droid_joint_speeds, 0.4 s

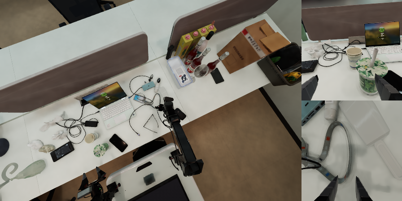R joints -11 105 73 -27 -6 28, 447 -378 69, 51 -1 -86, -53 -79 -31, 27. L joints -1 4 2 0 -1 3, 244 302 154, 100 -1 -5, -1 -100 -4, 88. Camera 414 -252 847, 15 -7 -99, -43 -90 0

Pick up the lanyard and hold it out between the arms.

[-0.01, 0.12, 0.16, -0.11, -0.01, 0.03, 0.70, 0.00, 0.00, 0.00, 0.00, 0.00, 0.00, 0.00]
